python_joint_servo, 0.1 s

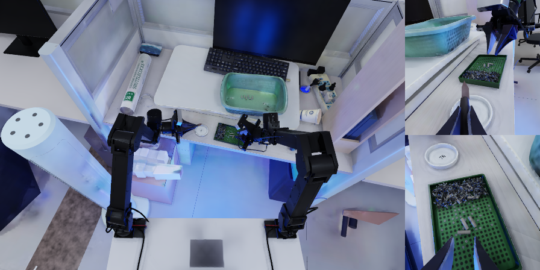R joints 6 105 53 0 -37 -41, 398 -153 -16, 39 64 -66, 86 -51 1, 22. L joints -9 134 66 52 71 22, 435 56 -8, 14 -99 -9, -99 -13 -7, 11. Camera -134 29 873, 51 -2 -86, 0 -100 2
right.servo_j([0.113, 1.829, 0.927, -0.003, -0.641, -0.718])
right.gripper.move(0.022)
left.servo_j([-0.152, 2.336, 1.158, 0.910, 1.234, 0.390])
left.gripper.move(0.011)

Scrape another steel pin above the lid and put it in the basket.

right.servo_j([0.111, 1.859, 0.936, 0.003, -0.669, -0.722])
right.gripper.move(0.023)
left.gripper.move(0.000)
